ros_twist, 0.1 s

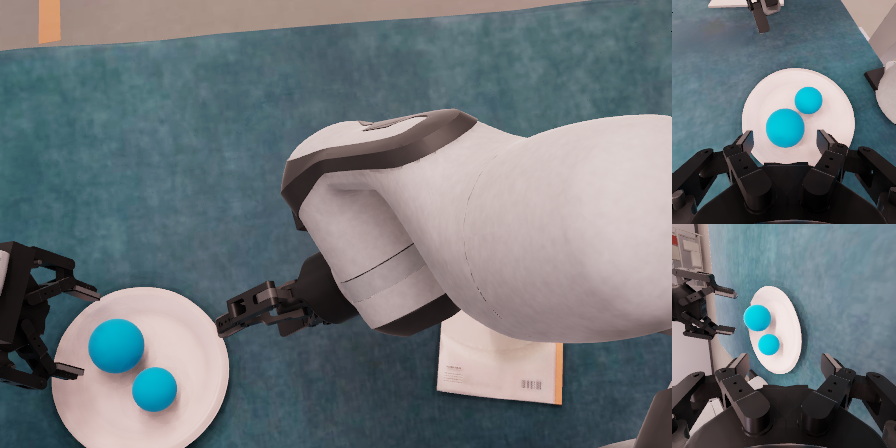R 246 76 96, -8 73 -68, 8 -67 -74, 85. L 272 265 85, -14 -54 -83, -96 27 -1, 76. Camera 23 21 983, 35 -5 -94, -15 -99 0

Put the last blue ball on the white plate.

right_twist: {linear: {x: -0.001, y: -0.015, z: 0.005}, angular: {x: 0.00, y: 0.00, z: 0.00}}
right_gripper: {position: 0.085}
left_twist: {linear: {x: 0.003, y: 0.024, z: 0.056}, angular: {x: 0.00, y: 0.00, z: 0.00}}
left_gripper: {position: 0.085}
